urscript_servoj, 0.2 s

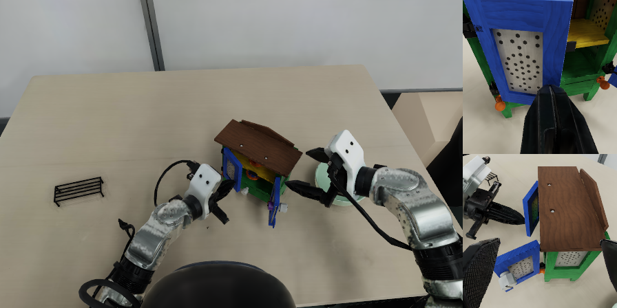R joints -47 -70 10 -1 57 43 47, 351 -146 213, 54 74 -40, 81 -59 0, 81. L joints -41 19 -17 0 -22 37 -19, 388 -19 110, 67 -70 -25, -73 -69 0, 0. Camera 19 2 671, 63 -3 -78, -2 -100 2
servoj([-0.8135, -1.2190, 0.1713, -0.0128, 1.0015, 0.7439, 0.8152]) # right
rq_move(2) # right
servoj([-0.7185, 0.3270, -0.3047, 0.0068, -0.3775, 0.6434, -0.3256]) # left
rq_move(255) # left

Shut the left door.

rq_move(0) # right
servoj([-0.7416, 0.2943, -0.3160, 0.0564, -0.3617, 0.6325, -0.3009]) # left
